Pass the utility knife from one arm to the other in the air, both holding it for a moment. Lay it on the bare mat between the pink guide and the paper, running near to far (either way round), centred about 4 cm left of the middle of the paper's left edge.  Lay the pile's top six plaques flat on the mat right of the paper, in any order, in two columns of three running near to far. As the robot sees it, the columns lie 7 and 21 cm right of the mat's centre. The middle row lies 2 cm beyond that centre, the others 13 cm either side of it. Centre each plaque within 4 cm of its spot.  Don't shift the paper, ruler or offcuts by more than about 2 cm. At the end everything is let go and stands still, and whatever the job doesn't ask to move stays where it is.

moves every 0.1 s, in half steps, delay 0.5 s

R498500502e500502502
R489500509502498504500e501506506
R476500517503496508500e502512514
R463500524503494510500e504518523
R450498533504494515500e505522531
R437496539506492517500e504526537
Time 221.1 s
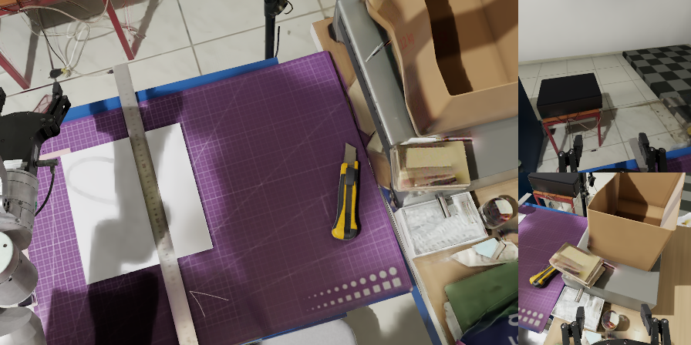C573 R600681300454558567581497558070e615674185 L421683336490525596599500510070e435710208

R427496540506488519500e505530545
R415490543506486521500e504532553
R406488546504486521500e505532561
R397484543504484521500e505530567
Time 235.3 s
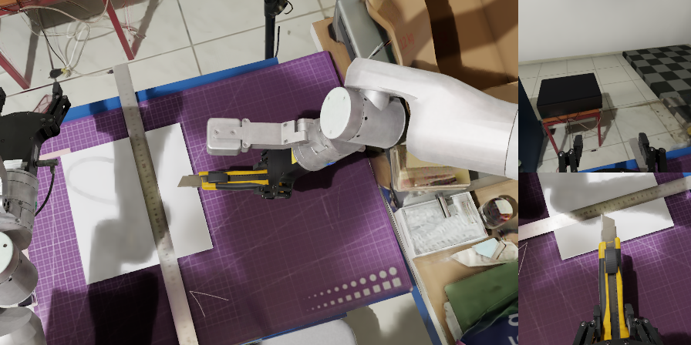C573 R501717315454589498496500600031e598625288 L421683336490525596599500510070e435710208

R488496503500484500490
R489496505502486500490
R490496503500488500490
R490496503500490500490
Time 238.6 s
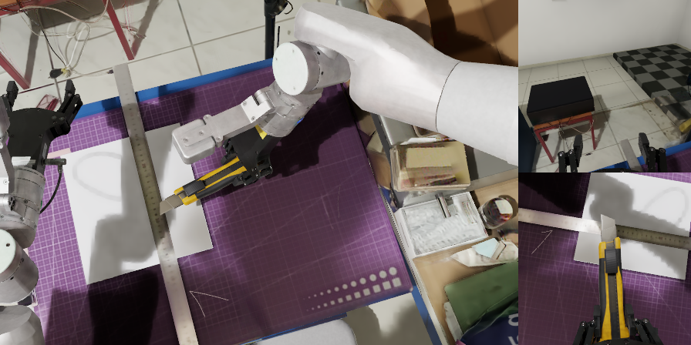C573 R491712317460589479452499588031e580622293 L429681338501524597600502499070e431708208

L548586397470560521500e413412486
L509580396468548517500e428416482
L486566406470536513500e444426480
L478546427477524510500e460442482
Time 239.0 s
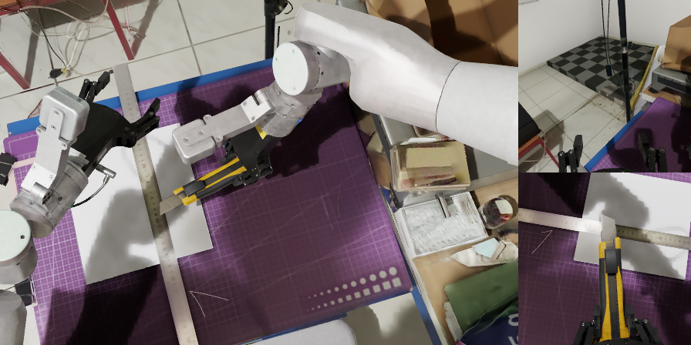C573 R491712317460589479452499588031e580622293 L460682333545530584586512450070e413698210

L479528455485512506500e477464487
L490512483496504504500e491484493
L496502498
hold
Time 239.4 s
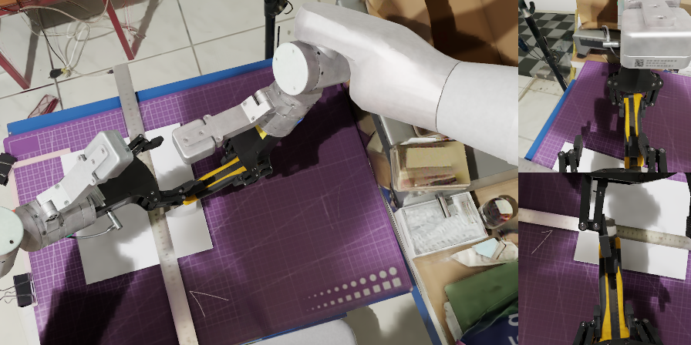C573 R491712317460589479452499588031e580622293 L470698312569551551556506417070e397682207

hold
hold
hold
L515516508e509512511
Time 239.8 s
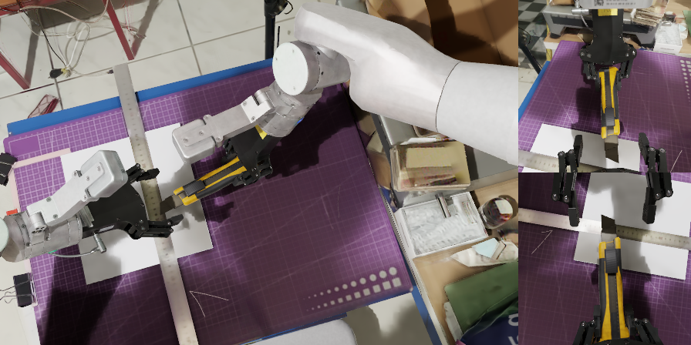C573 R491712317460589479452499588031e580622293 L468703304571558540549501413070e392675205

L546544523e525534531
L560550525e530540538
L537528510e518522522
L510506503
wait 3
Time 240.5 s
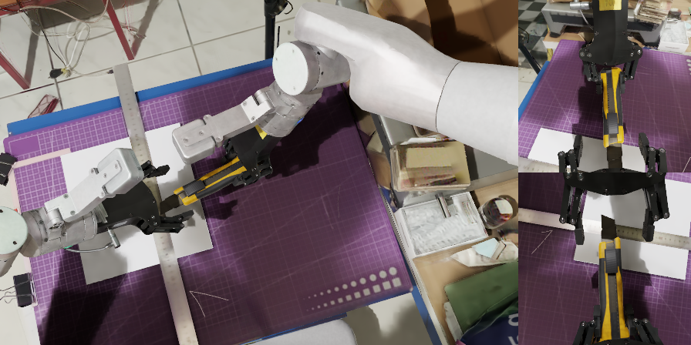C573 R491712317460589479452499588031e580622293 L472708307571558541549502413070e394678208

L500500502500500500460
L500500502500500500460
L500500500498500500460
L500500500498500500478
L500500500500500500487
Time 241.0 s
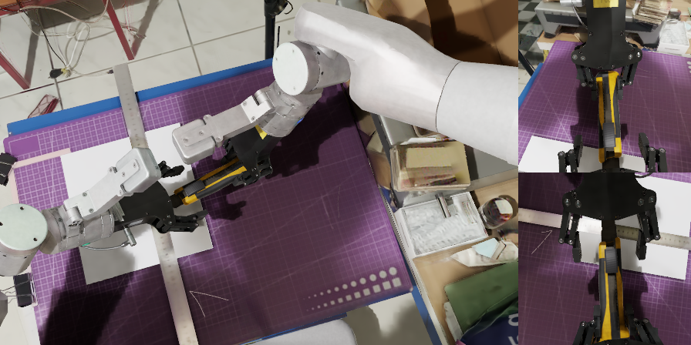C573 R491712317460589479452499588031e580622293 L475710307571558540549501413070e396680210

L500500500500500500487
L500500500500500500487
hold
hold
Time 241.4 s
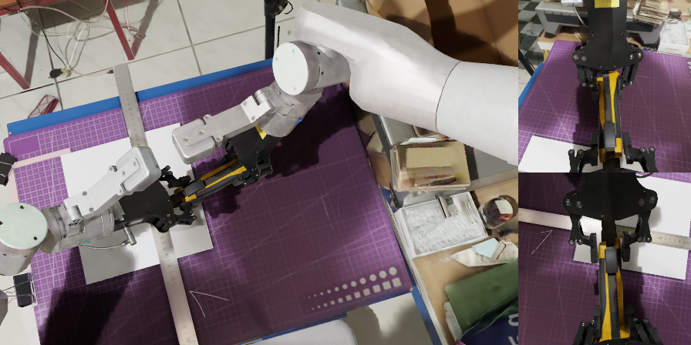C573 R491712317460589479452499588031e580622293 L475710308571558540549501413031e396680210

hold
hold
R500500500500498500540
R500500500500498500540
R500500502500500500531
R500500502500500500512
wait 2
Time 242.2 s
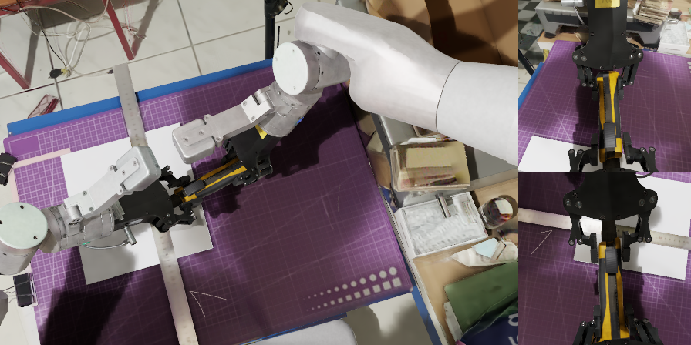C573 R491712317460589478452499587034e580622293 L475710308571558540549501413031e396680210

hold
hold
R506490503
R510480505
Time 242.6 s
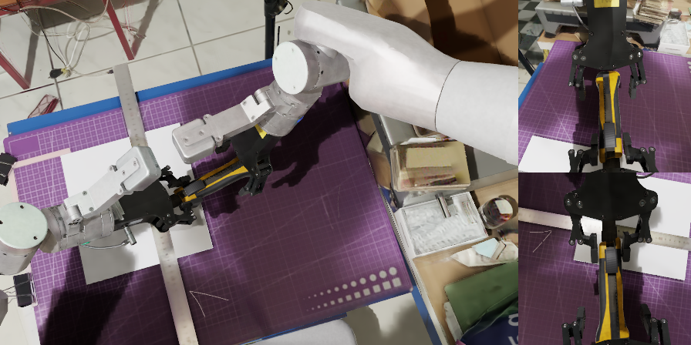C573 R491712317460589478451499587069e580622293 L475710308571558540549501413031e396680210

R513470509
R509476507
R504488504
R502496500
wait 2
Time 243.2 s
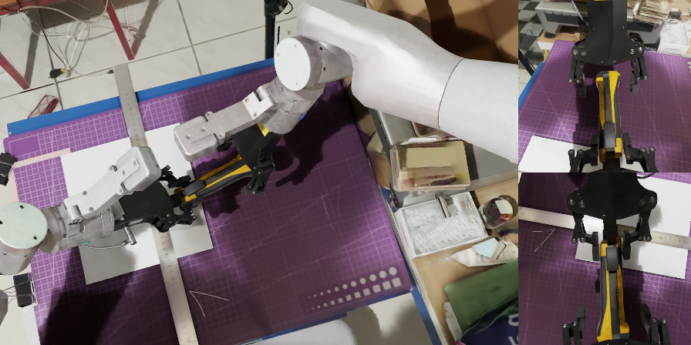C573 R493710317461589478451500587069e580621293 L475710308571558540549501413031e396680210

hold
hold
hold
R512496503500502498500e508498497
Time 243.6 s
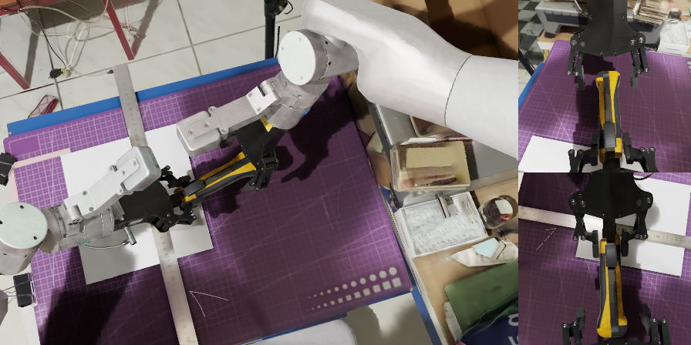C573 R493708318460589478451500587069e581620292 L475710308571558540549501413031e396680210

R542490505500508498500e537496490
R578480507500516496500e573494476
R606472504500522496500e601494461
R617464495500524498500e617498444
R618462485500526498500e620506431
R605464477502524500500e613514424
R585468473504522502500e595518424
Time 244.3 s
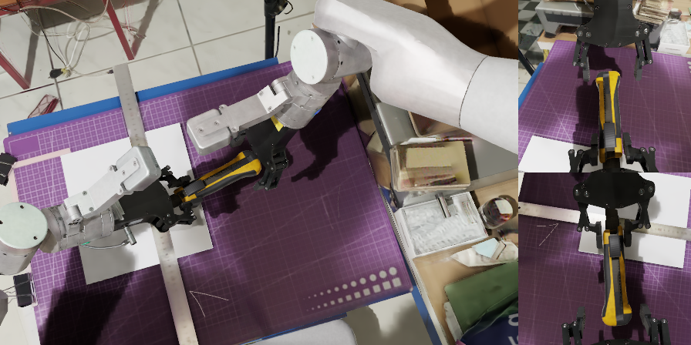C573 R499707318461590479454501589069e587619290 L475710308571558540549501413031e396680210

R563476475504518504500e572518433
R536484482502510504500e543514456
R515492494e518508482
R504496500
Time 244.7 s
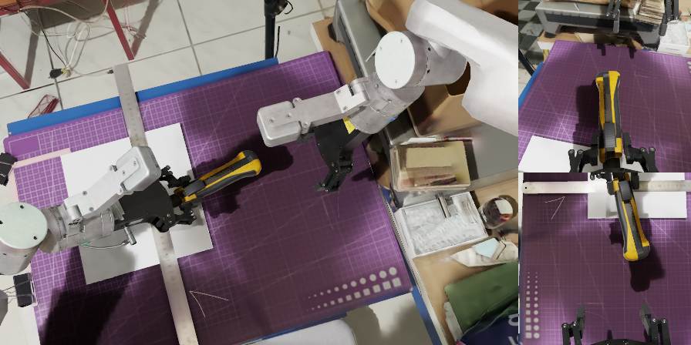C573 R523702316461591486470502595069e608620280 L475710308571558540549501413031e396680210

hold
hold
hold
L504500502502498498490e504506498
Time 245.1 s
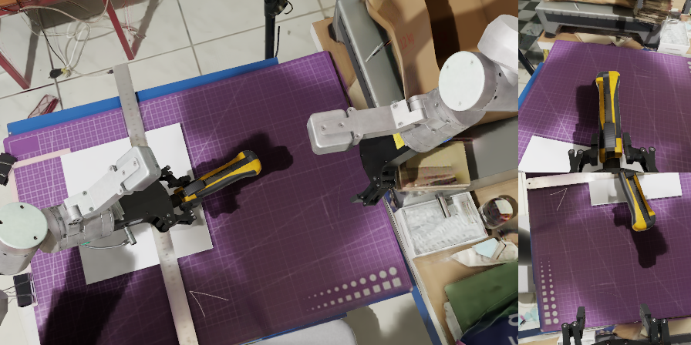C573 R534698312459591491480500598069e621623269 L475710308571558540549501413031e396680210

L513498511505492494490e513522495
L524492523509484491490e527542489
L525490531511474487490e545562479
L512488536512464483490e558574464
L488492537510452481490e572580448
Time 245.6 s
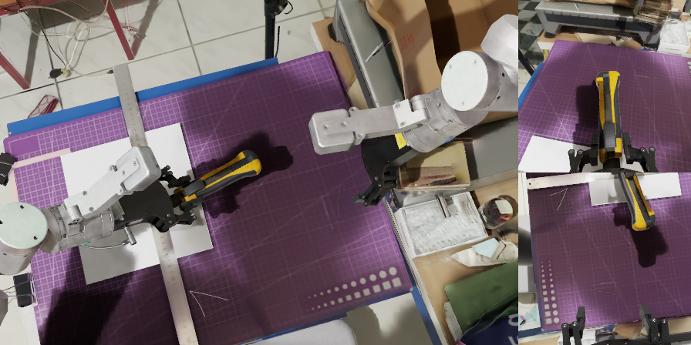C573 R534697312458591491480500598069e621623268 L475710308571558540549501413031e397681210

L450500533506440481490e584580431
L408518516502430482490e596572414
L366538493495424487490e601558400
L337562460487420491490e602540396
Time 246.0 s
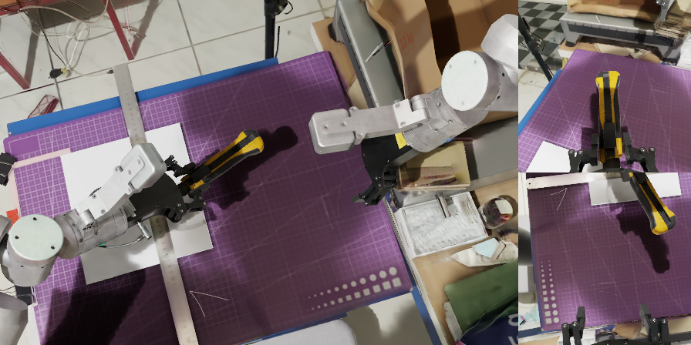C573 R534697312458591491480500598069e621623268 L478709314567550555562504422031e403690206

L325574428482420496490e600522398
L330580401478428502490e591508405
L353572391477440504490e577496420
L388556401481454506490e559492438
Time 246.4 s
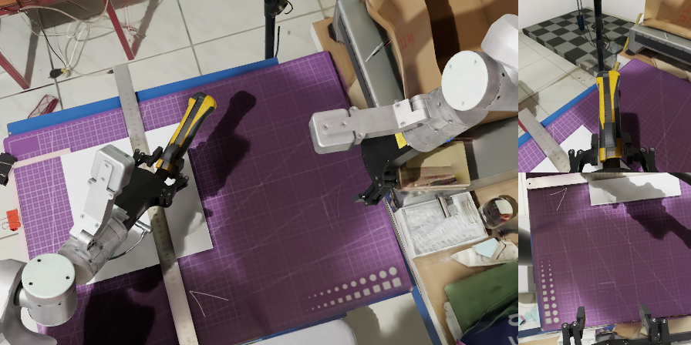C573 R534697312458591491480500598069e621623268 L463711320539541582591499458031e420704193

L435532434489472505490e536492462
L477512471496490502490e516496484
L495498493
L500494500
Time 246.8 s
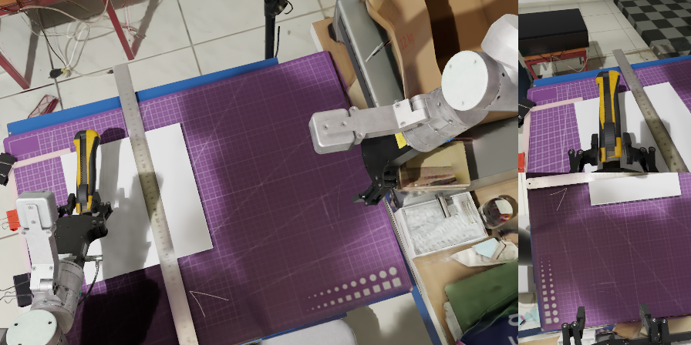C573 R534697312458591491480500598069e621623268 L428725306492552585599497511031e438709174

L500496502
hold
hold
L500506502e502500498
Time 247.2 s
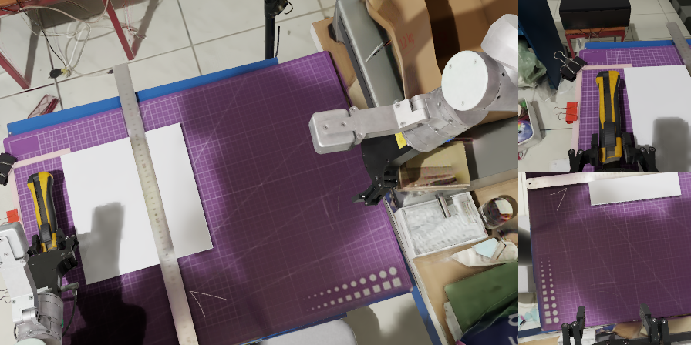C573 R534697312458591491480500598069e621623268 L416732295477558578596501528031e445708167

L500524502e502498496
L500532500e501498494
L504524496e501498494
L502510498
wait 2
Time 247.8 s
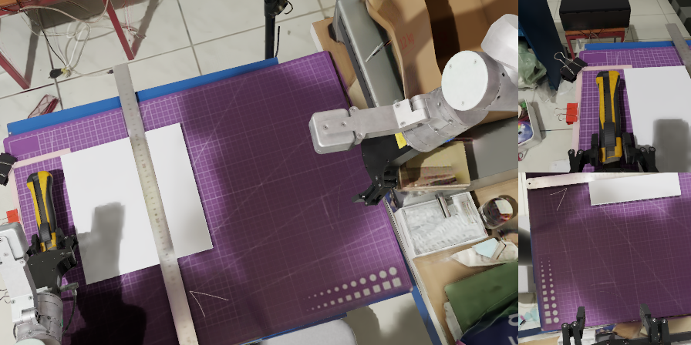C573 R534697312458591491480500598069e621623268 L416732295476557579596501528031e445708167

hold
hold
L502502500500500500529
L500500500500500500529
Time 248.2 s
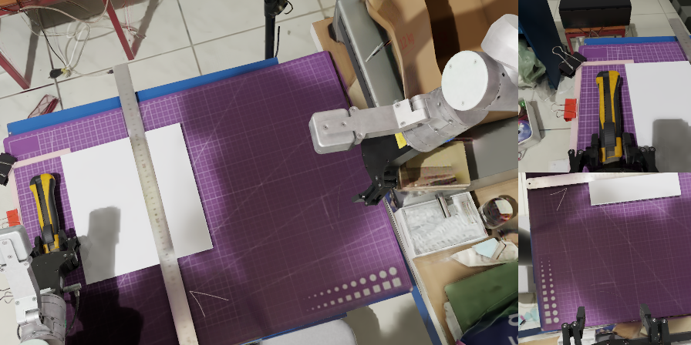C573 R534697312458591491480500598069e621623268 L416735295476557578596501528031e446707166

L500500500500500500522
L500500500500500500506
hold
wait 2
L494468499498500500500
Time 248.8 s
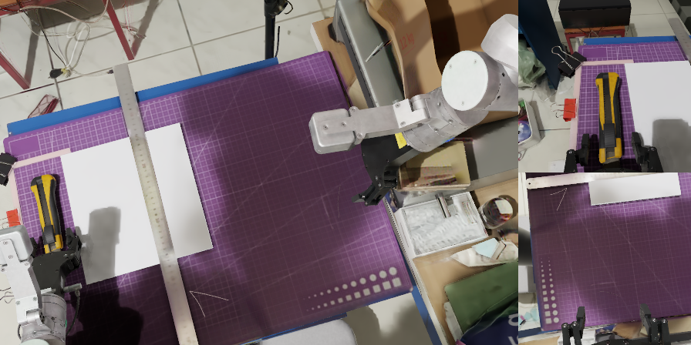C573 R534697312458591491480500598069e621623268 L416736295477557579596501528055e446707166

L488434501496500498500
L465414508492498497500
L450420513488498499500
L462444514
L485470510e480500516
L500494502
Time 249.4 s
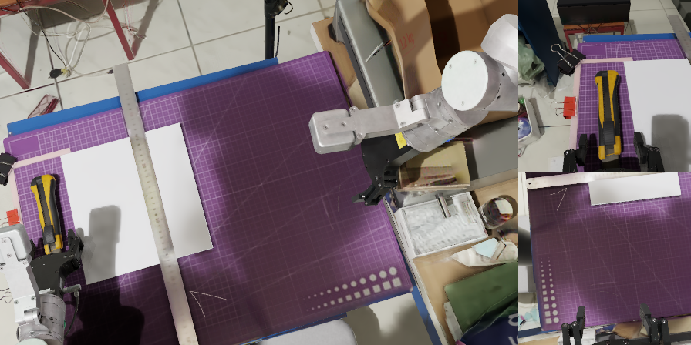C573 R534697312458591491480500598069e621623268 L416733294478560577596500528058e445708168

L498496500
hold
hold
hold
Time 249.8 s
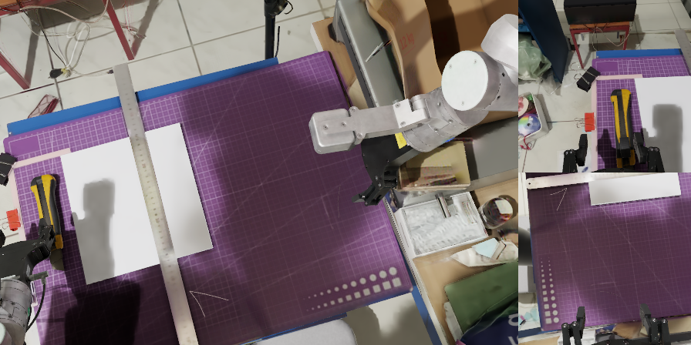C573 R534697312458591491480500598069e621623268 L410722295478564573596501528058e440710178

hold
R527502507502506498500e514506483
R586508520502518498500e542522448
R629514520500528498500e559538420
R609514512500526500500e548536429
R550506503500512502500e522518464
R510500499
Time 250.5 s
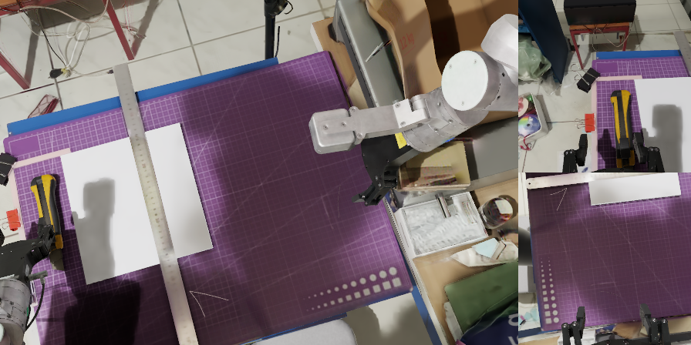C573 R535697312459591492480500598069e622624267 L409721295478564573596501528058e439710177

hold
hold
hold
R499504506e497498506
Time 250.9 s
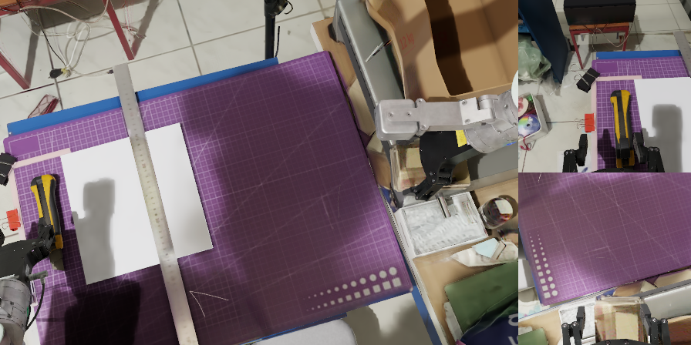C573 R554700315460591498495500600069e630629256 L409721295478564573596501528058e439710177

R502514514500496500500e493496513
R502520514e490496517
R501516506e495498511
R500508500
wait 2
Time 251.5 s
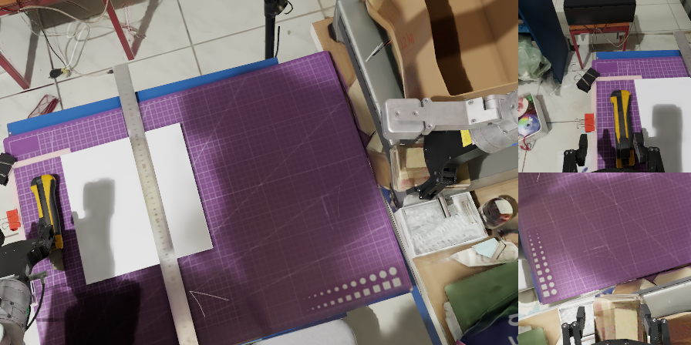C573 R555700316459591499494499600069e631629255 L409721295478564573596501528058e439710177

hold
R498504498e498500502
R498512498e498500504
R498514498e498500504
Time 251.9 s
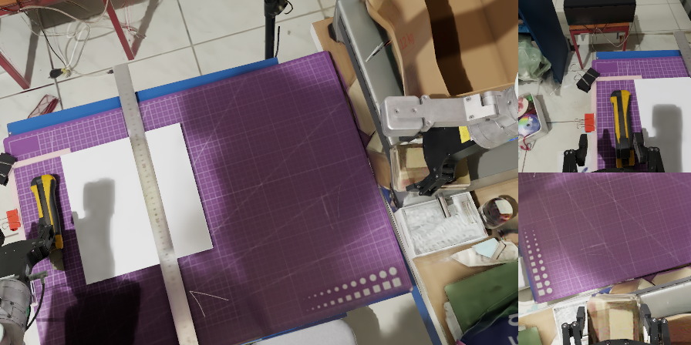C573 R556703317459591498493500600069e630629257 L409721295478564573596501528058e439710177

R500510498e498500504
hold
hold
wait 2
R500500500500500500484
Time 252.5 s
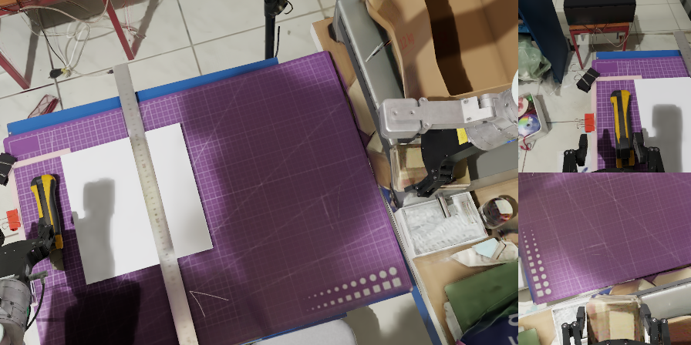C573 R555704317459591498493500600069e630629257 L409721295478564573596501528058e439710177

R500500500500500500484
R500500500500500500488
R500500500500500500489
R500488500500500500489
R500476500
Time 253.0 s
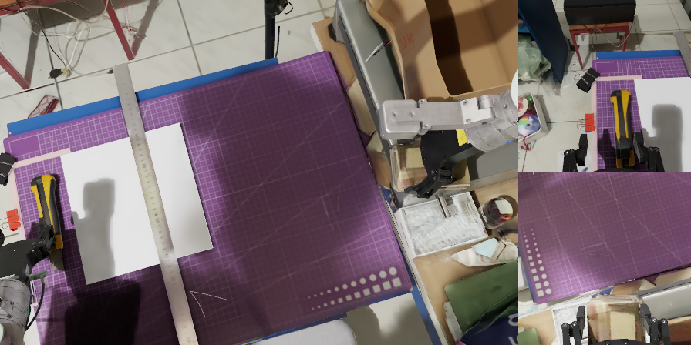C573 R556705317459591497493500600067e630629257 L409721295478564573596501528058e439710177

R500478502
R500488504
R500496502
hold
hold
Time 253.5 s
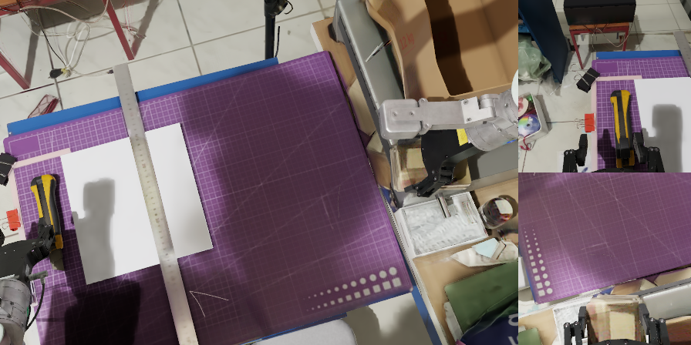C573 R556704317459591497493500600065e630628257 L409721295478564573596501528058e439710177

R484494502e495498508
R443488504502504500490e483494526
R400488495502504500490e468492549
R378492477500502500490e459496560
R387498465e459504558
R425504468496496498490e469506541
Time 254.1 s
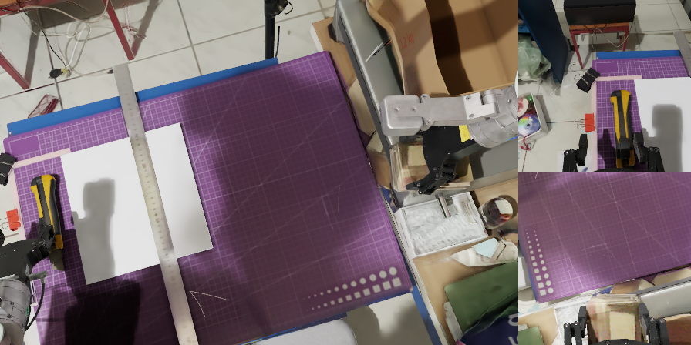C573 R555702318459591497494500600065e629628258 L409721295478564573596501528058e439710177

R468506480e484504520
R493504493
hold
hold
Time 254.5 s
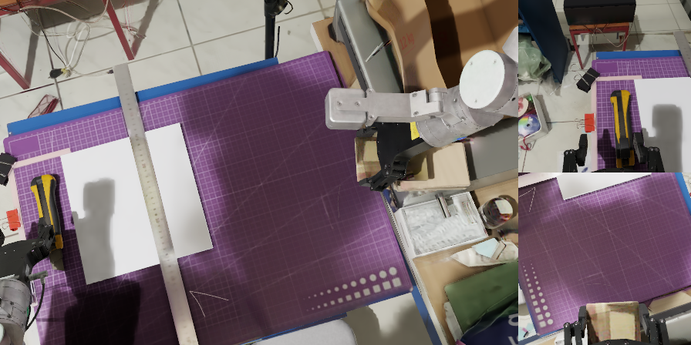C573 R536698317459591501499498600065e624627266 L409721295478564573596501528058e439710177

hold
hold
R497502506e498500504
R492506519500502498490e488500515
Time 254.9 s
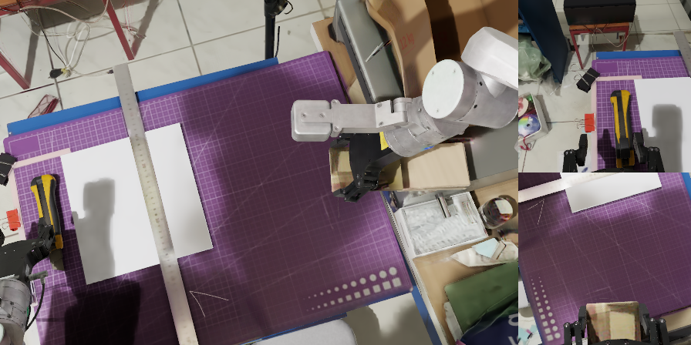C573 R530699314460591499497500600065e620627270 L409721295478564573596501528058e439710177

R485512541e475500527
R476520558502502498490e459504540
R466528573502504496490e446508550
R453536579502504496490e431514559
R440542584502504496490e419520562
R429550581e407528560
R418556573502502498490e397536555
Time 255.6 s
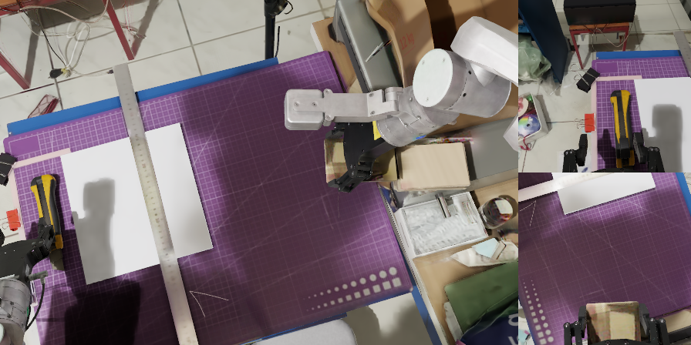C573 R527700319460592500498499600065e617628274 L409721295478564573596501528058e439710177

R408564564e392544547
R402568552500504500490e387552538
R400570535498504502490e389556526
R401572521498504504490e392556514
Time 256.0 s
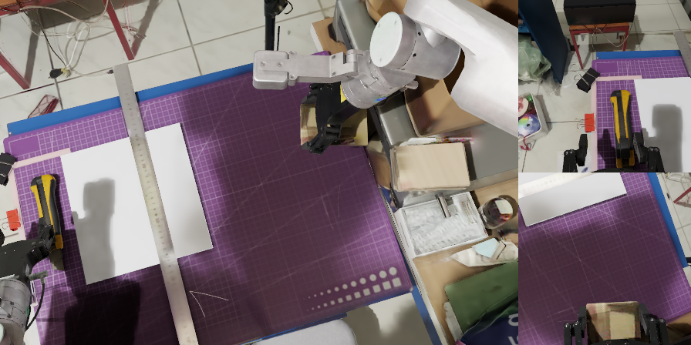C573 R518707336462593503502497600065e603631285 L409721295478564573596501528058e439710177

R407570508496504504490e397554505
R416566497496504502490e406552496
R426558492496504502490e417546491
R439548485e433536489
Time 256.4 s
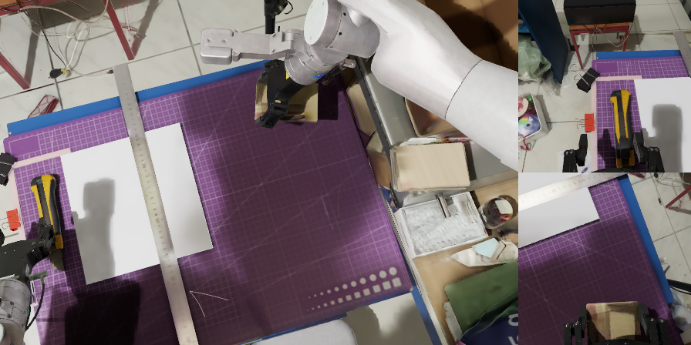C573 R500719350462592506505496600065e582639294 L409721295478564573596501528058e439710177

R455536487496502502490e451526489
R473522491e469516493
R490510497e488508497
hold
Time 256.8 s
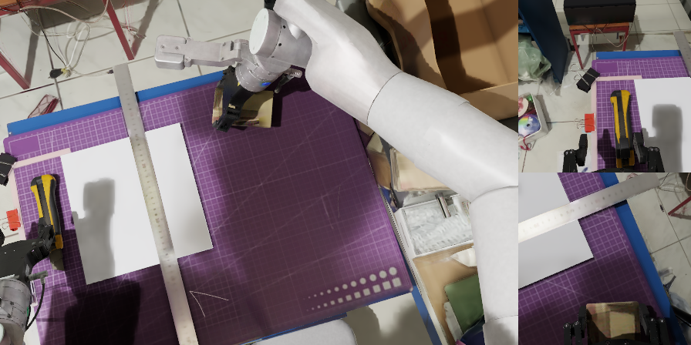C573 R483732352461592505508498600065e563649295 L409721295478564573596501528058e439710177

hold
hold
hold
R500500500500500500514
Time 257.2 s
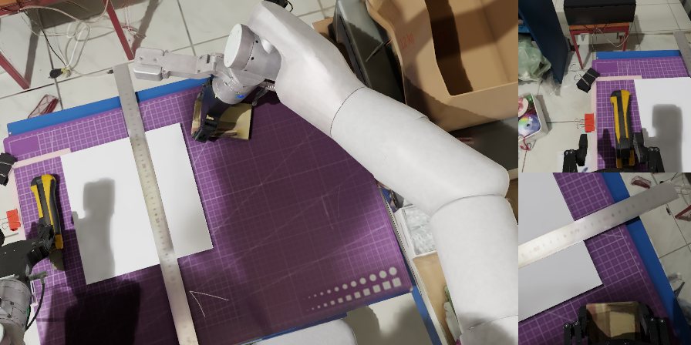C573 R475738350460592504509500600065e554654293 L409721295478564573596501528058e439710177

R500500500500500500505
hold
hold
R500488500
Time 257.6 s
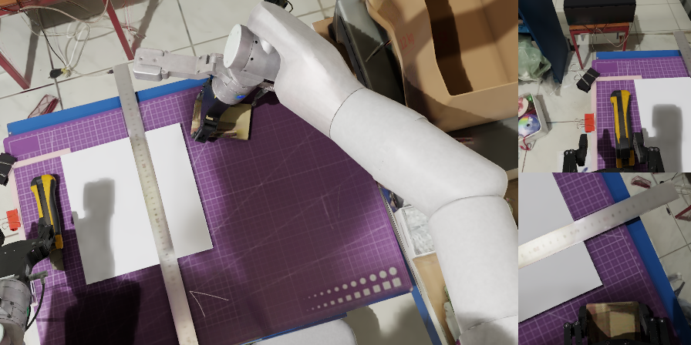C573 R475738350460592504510500600065e554654293 L409721295478564573596501528058e439710177

R500476500
R500476502
R502488504
R502496502
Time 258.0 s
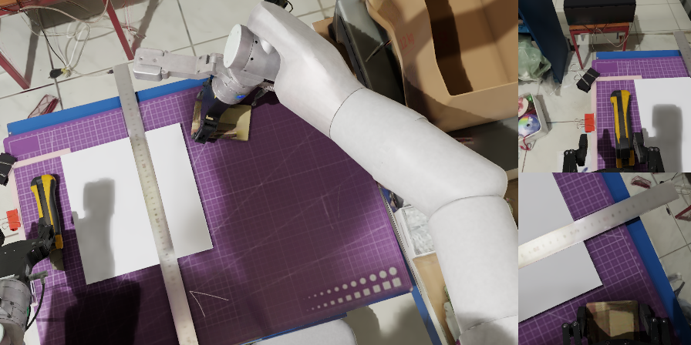C573 R475738350460592504509500600068e554654293 L409721295478564573596501528058e439710177

R502498502
R502498502
R502498502
R502498502
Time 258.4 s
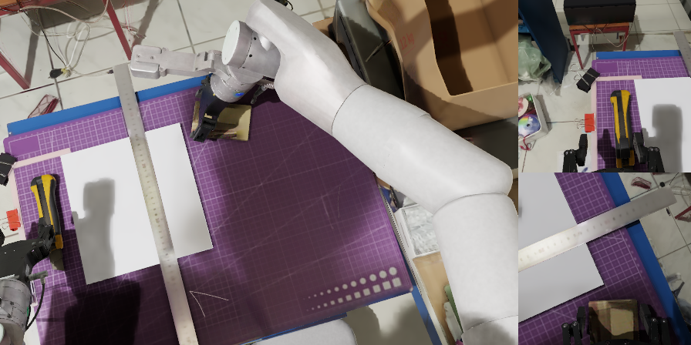C573 R475735350460592504509500600069e555653293 L409721295478564573596501528058e439710177

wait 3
R504498500e506498501
R516490502e520494504
R534482504500498500500e538488506
R550472503e555480508
R564462499500496498500e572474508
R577456494e586468503
R586448487502496500500e597464497
R593444476500496500500e606462489
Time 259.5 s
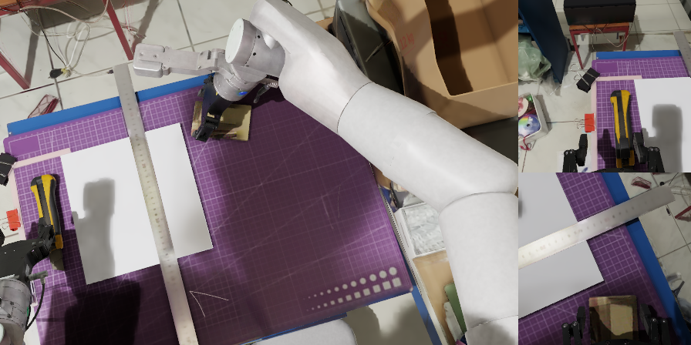C573 R477734350460591503509500600069e558652294 L409721295478564573596501528058e439710177

R598442465500496498500e609462480
R596442454500496498500e610462468
R593442444500496500500e609464458
R588446435502496500500e604468449
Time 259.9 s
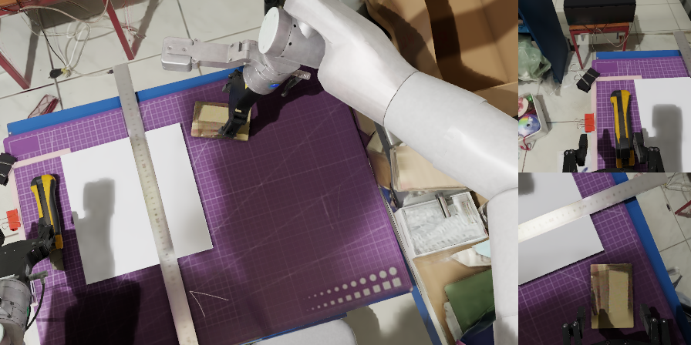C573 R489726348460592502506500600069e572647295 L409721295478564573596501528058e439710177

R582450429502496500500e597474442
R573454425500496502500e587478439
R560462428500496502500e575484440
R550468433e560488444
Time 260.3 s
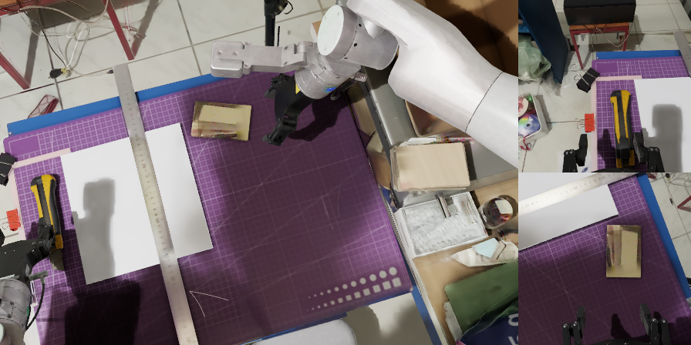C573 R507715339461592500503501600069e593640290 L409721295478564573596501528058e439710177

R539476442502496500500e548492451
R527484457e534496462
R517492474e521498476
R509496491e509498489
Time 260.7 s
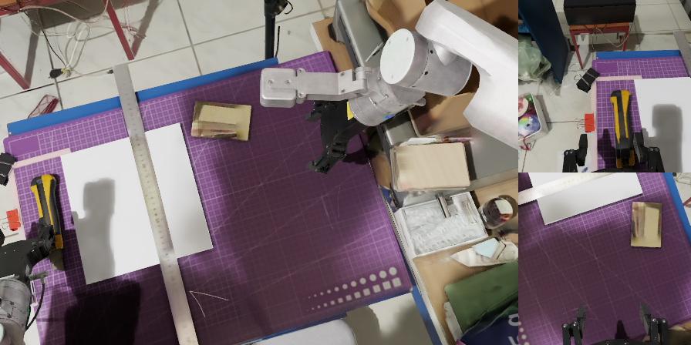C573 R522705325460592499500500600069e612635280 L409721295478564573596501528058e439710177

R504500498
hold
hold
hold
